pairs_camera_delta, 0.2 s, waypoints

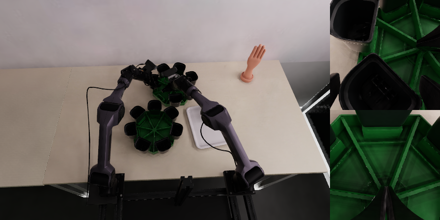R 43 -144 1208, -17 -2 98, 89 -44 15, 0. L -62 -180 1179, 52 4 86, 60 69 -40, 98. Camera 1010, -1 -50 -86

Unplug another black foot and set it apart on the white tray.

R: position x=+9 y=+16 z=+11 rotation rx=-3.4 ry=+2.0 rz=-0.6 | L: position x=+0 y=+3 z=+2 rotation rx=-0.5 ry=+0.0 rz=-0.6 grip=-10
